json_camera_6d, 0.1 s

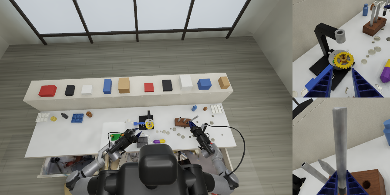R 396 215 1247, -32 -73 61, 83 9 55, 14. L -56 271 1143, 66 -39 65, 68 67 -29, 34. Camera 1317, 0 -49 -87
{"right": {"position": [0.396, 0.215, 1.247], "rotation": [0.454, -0.680, -0.576, 0.831, 0.090, 0.548], "gripper": 0.014}, "left": {"position": [-0.056, 0.271, 1.143], "rotation": [0.322, -0.632, -0.705, 0.682, 0.671, -0.291], "gripper": 0.034}}

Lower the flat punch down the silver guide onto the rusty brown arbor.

{"right": {"position": [0.390, 0.213, 1.237], "rotation": [0.547, -0.694, -0.468, 0.743, 0.146, 0.653], "gripper": 0.000}, "left": {"position": [-0.059, 0.266, 1.144], "rotation": [0.267, -0.678, -0.685, 0.691, 0.630, -0.354], "gripper": 0.034}}
